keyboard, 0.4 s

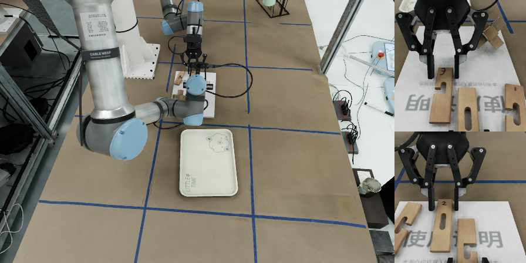R 6 969 945, 4 74 68, 100 1 -8, 39. L -24 970 1048, -4 74 -67, -100 0 7, 38. Camera 998, 0 82 57, 100 0 0

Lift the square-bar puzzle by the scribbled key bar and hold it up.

R> a7 r32 s18 e4 j3 z8 L> d14 r44 w16 k3 q3 l1 z8
